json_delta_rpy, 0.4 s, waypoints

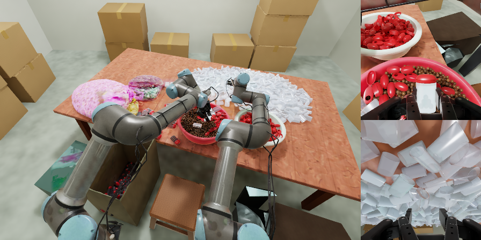R 1064 -436 107, 73 -9 -68, 12 99 0, 54. L 651 -201 152, -36 -52 -77, -87 49 8, 35. Camera -129 -55 952, 69 3 -73, 4 -100 0

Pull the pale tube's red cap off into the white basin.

{"right": {"position": {"x": 0.0, "y": 0.0, "z": -0.2}, "rotation": {"roll": 0.0, "pitch": -0.1, "yaw": 0.0}, "grip": 0.63}, "left": {"position": {"x": -1.8, "y": -31.2, "z": -0.3}, "rotation": {"roll": -7.5, "pitch": -1.1, "yaw": -6.0}, "grip": 0.18}}
